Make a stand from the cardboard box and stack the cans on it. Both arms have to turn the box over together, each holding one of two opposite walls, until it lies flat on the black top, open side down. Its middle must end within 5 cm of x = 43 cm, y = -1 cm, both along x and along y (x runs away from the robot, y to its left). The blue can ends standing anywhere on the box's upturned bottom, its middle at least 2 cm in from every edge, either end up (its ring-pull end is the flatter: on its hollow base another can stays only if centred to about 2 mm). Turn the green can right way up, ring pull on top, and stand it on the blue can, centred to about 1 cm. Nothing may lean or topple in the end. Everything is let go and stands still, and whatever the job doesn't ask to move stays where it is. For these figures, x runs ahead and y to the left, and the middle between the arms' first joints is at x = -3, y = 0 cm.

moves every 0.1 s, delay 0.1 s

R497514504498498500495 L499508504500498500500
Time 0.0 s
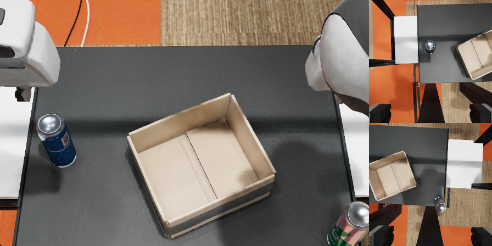C560 R558647346501600501600499507079e563561232 L436646344500600500600500499079e437561229

R495528509497497501500 L498515508500495500500
R493539512496496501500 L498521511500494499500
R490550514494492501500 L497529513499493499496
R488555515493489501500 L496533514498494499500
R488554515493488501500 L496533514498494499500
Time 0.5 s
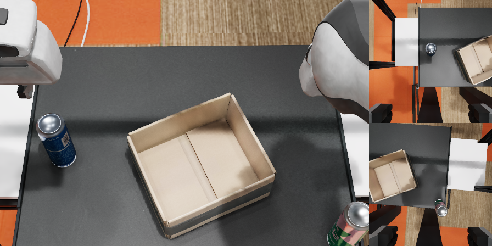C560 R557657350501600499599499512072e563558241 L435651347500600502600500503069e437559234

R488554516493488500494 L496533514498494499500
R488553516494487500494 L496532514498494499500
R489549516494487500500 L496530513498495499500
R489549518494487500500 L496530513498495499500
R490549519494487500500 L496530514498494499500
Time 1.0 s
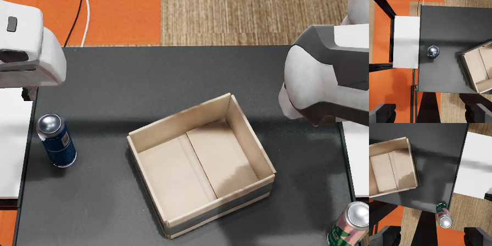C560 R553674354501600493597501525064e562555261 L434660352500600501600500506070e437556245

R490548519494487500500 L496528514498494499500
R490550519494487500494 L496529515498494499496
R490552520494486499494 L496529517499495499500
R490550519494487499500 L496528517499495499500
R490552519494486499500 L496529517498495499505
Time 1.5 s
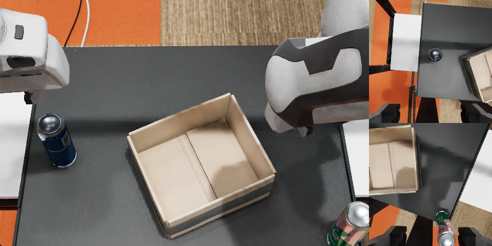C560 R550690359502599488592503538057e560557282 L433669356500600502599500510063e437554256

R490553519495486499500 L496530517498494499500
R490551519495486499500 L496529517498494499500
R493538514495468502500 L496532519498494499500
R495525510496450506500 L496536521498493499500
R497513506496437509500 L496540523499493499496
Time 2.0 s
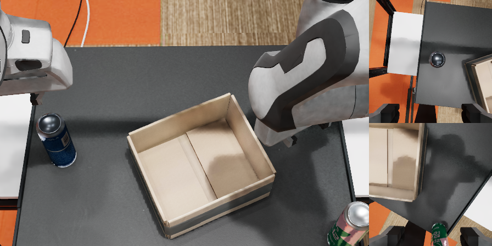C560 R547705363504598483578508563057e558562299 L432678361500600501599500514063e437555269

R500506504497431511500 L496543524498492499500
R503502503497429511500 L496544524498492499500
R503502502497428511500 L496544524498491499500
R502503501497428511500 L500543524497491499500
R501503501496428512500 L505542522496490499500
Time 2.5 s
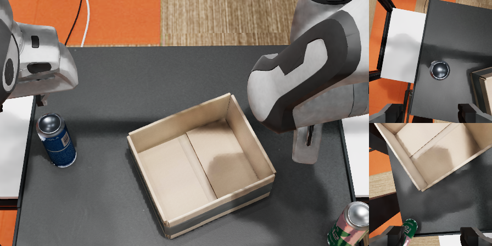C560 R547705364505598483498517599057e559563302 L431691368500600501598500521056e436558286

R501504500496428512500 L513537520492491498496
R501504500496428512500 L522532517490491497500
R502505500496428511500 L531527515488492496495
R501505499496428511500 L535522512486493495500
R501506499495427511500 L536519510486494495500
